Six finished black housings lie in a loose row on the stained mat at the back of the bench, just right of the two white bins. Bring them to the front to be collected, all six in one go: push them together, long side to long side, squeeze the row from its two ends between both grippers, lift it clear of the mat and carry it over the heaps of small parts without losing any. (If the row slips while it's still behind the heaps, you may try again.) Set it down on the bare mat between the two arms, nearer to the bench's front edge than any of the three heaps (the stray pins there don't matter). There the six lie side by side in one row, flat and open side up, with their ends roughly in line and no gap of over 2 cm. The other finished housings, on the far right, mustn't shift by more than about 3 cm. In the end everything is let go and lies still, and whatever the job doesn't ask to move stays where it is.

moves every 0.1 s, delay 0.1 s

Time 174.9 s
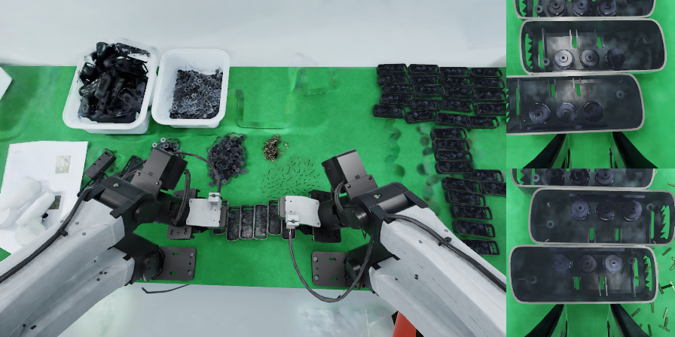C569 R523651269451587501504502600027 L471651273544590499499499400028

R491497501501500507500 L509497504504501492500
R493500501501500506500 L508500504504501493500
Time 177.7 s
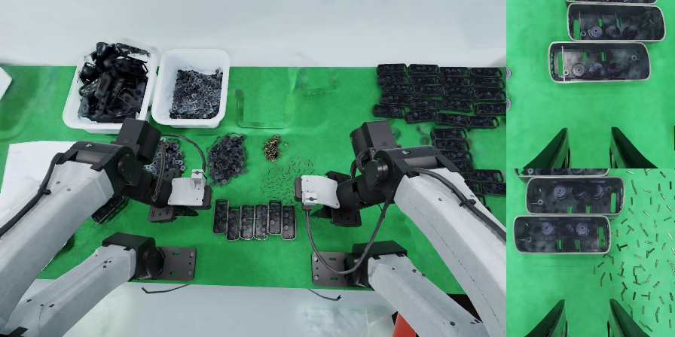C569 R530639275454588495504507600027 L464640281541591494498494400028

R504475517506502495500 L497472518509500504500
R504482514506503497500 L497479514509499503500
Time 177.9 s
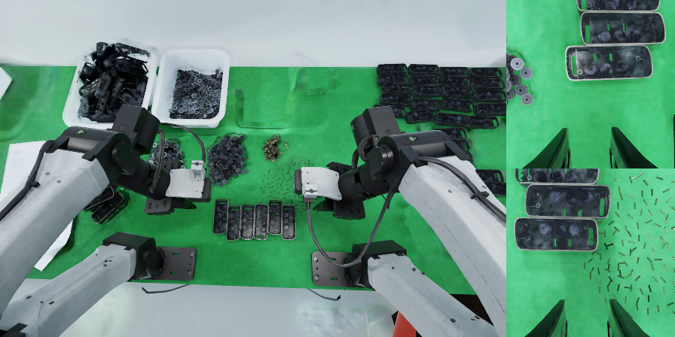C569 R531634278457590496503506600027 L464635283538592495497496400028

R502489508505503499500 L499485510507499500500
R499491506504502501500 L502487507507500499500
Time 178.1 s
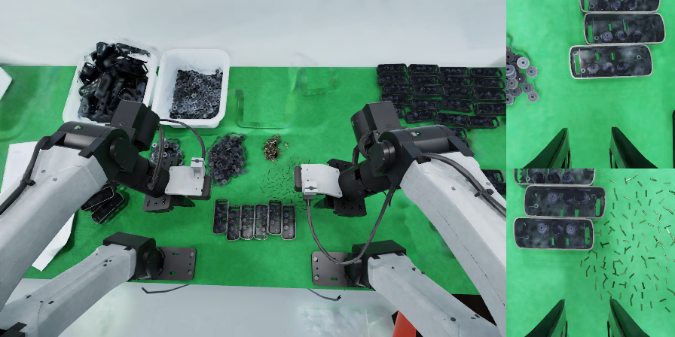C569 R531633278457590496503506600027 L464635283537593495497496400028

R497491504504501502500 L504488505507500497500
R495492502504501503500 L505489503506501496500
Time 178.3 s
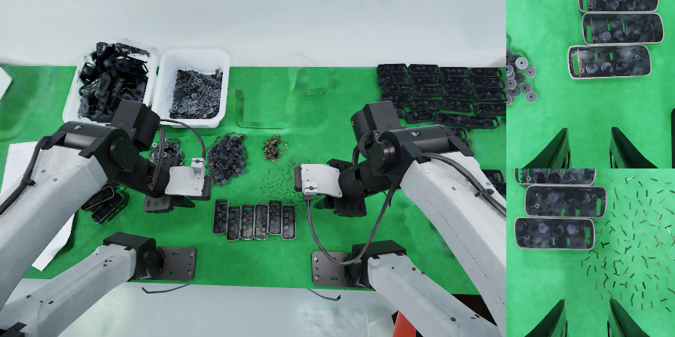C569 R531633278457590495503506600027 L464635283537593494496495400028

R495492502504501503500 L505489503506500496500
R496492503504502503500 L504489504506500497500
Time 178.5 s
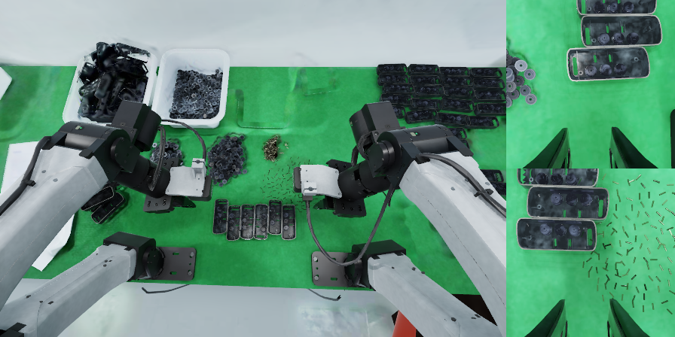C569 R530633278457590495502506600027 L465634283538592494496495400028

R497492504504502502500 L502490504506500498500
R498493504504503502500 L501490505506499498500
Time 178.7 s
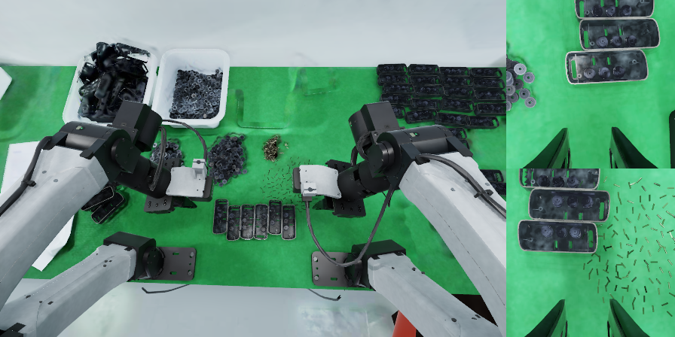C569 R530633277457590495501506600027 L465634283539592494496495400028

R498493504504503502500 L501490505506499498500
R498493504504503502500 L501490505506499498500
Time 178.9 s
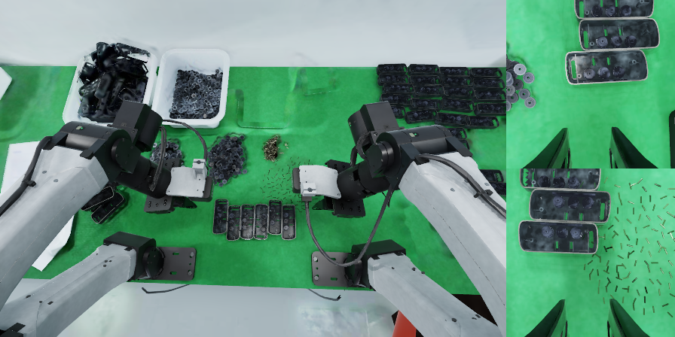C569 R530633277457590495501506600027 L465634283539592494496495400028

R498493504504503502500 L501490505506499498500
R498493504504503502500 L501490505506499498500
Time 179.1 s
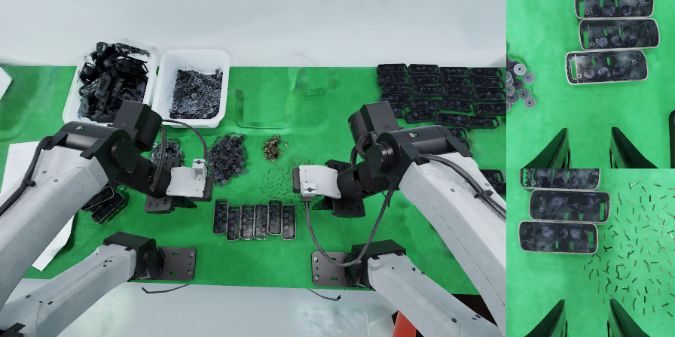C569 R530633277457590495501506600027 L465634283539592494496495400028

R499493504504502502500 L501490505506499498500
R499493504504502502500 L501491505505499498500
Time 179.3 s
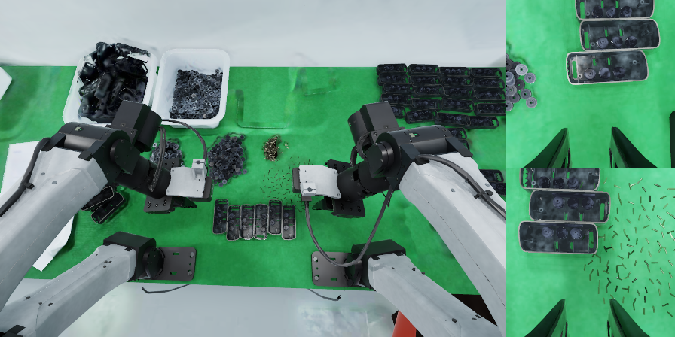C569 R530633277457590495502507600027 L465633283539592496496497400028

R498493504504502502500 L501494504504499499500
R499493504504502502500 L500495504
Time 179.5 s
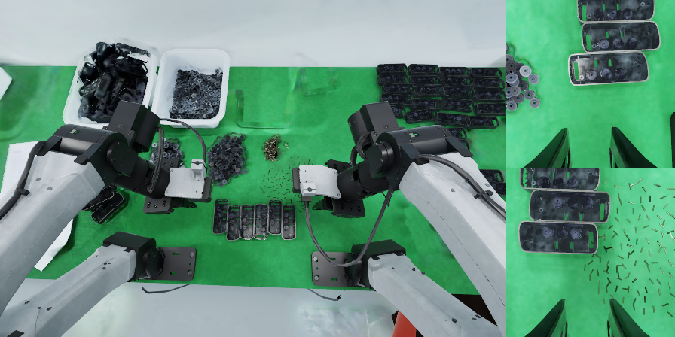C569 R530633277457590495502507600027 L465633283540592497496499400028

R498493504504502502500 L500496504
R498493504504502502500 L500496504
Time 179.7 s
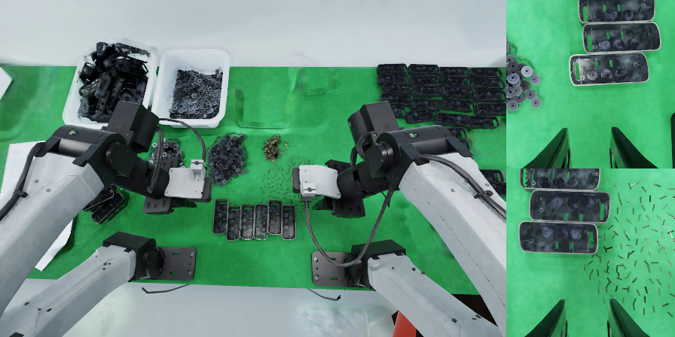C569 R530633277457590495502507600027 L465633283540592498496499400028

R499493504504502502500 L500496504
R499493504504502502500 L500496504
R499493504504502502500 L500496504
R499493504504502502500 L500496504
R499493504504502502500 L500496504
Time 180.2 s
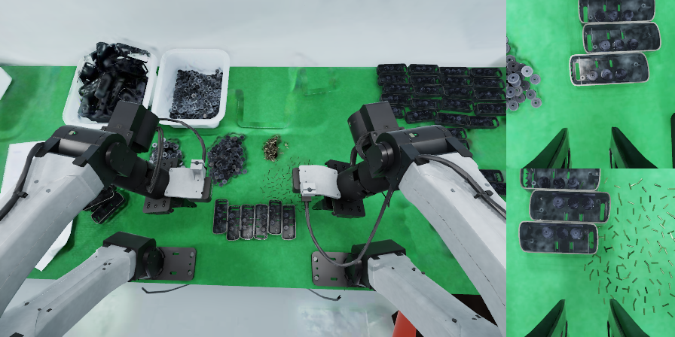C569 R530633277457590495502506600027 L465633283540592498496499400028

R499494504503502502500 L500497503
R499496504502502501500 L500499502
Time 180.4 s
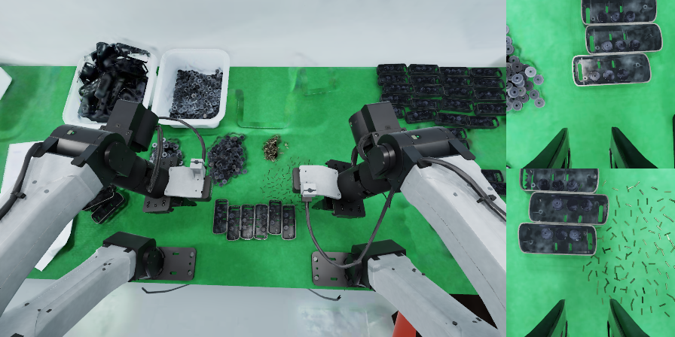C569 R529632277456590497501504600027 L465632284540592499496501400028

R499497503
R500497503
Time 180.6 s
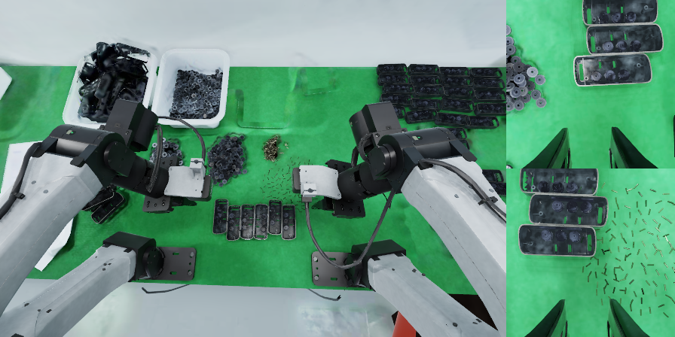C569 R529632277455589497502504600027 L465632284540592499496501400028

R500497503
R500497503
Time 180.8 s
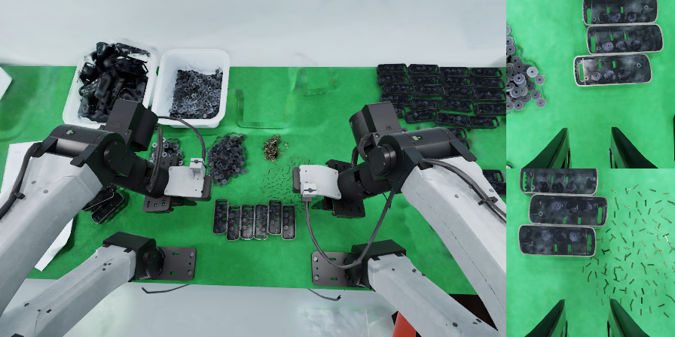C569 R529632277455589497502505600027 L465632284540592499496501400028

R500497504
R500497504
R500497504
R500497503
R500497503
R500497503
R500497503
R500497503
R500497503
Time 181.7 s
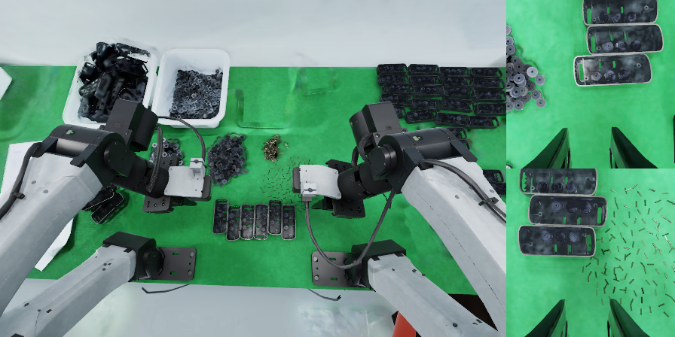C569 R529632277455589497503504600027 L465632284540592499496501400028

R500498503
R500498503
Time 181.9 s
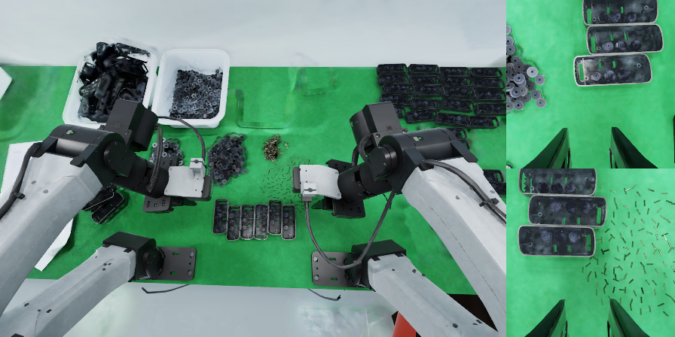C569 R529632278455589497503504600027 L465632284540592499496501400028

R500498502
R500498502
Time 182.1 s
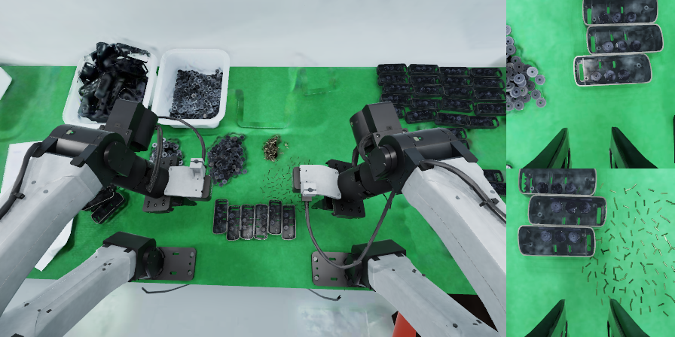C569 R529632278455589497503504600027 L465632284540592499496501400028

R500498502
R500498502
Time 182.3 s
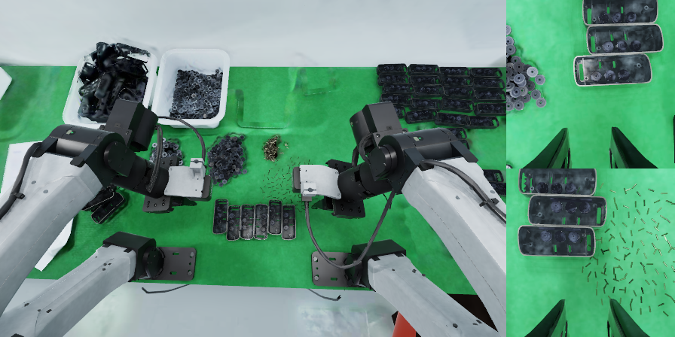C569 R529632278455589497503504600027 L465632284540592499496501400028

R500498503
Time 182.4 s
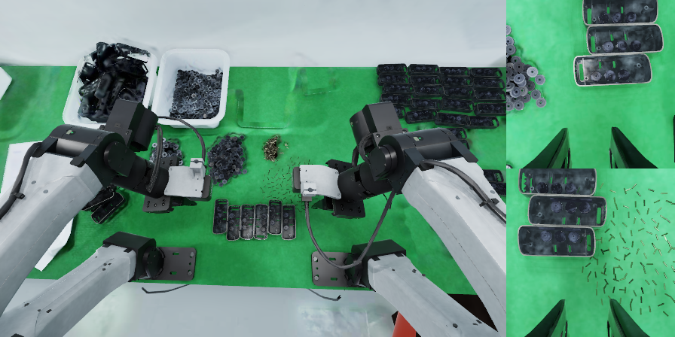C569 R529632278455589497503504600027 L465632284540592499496501400028

done
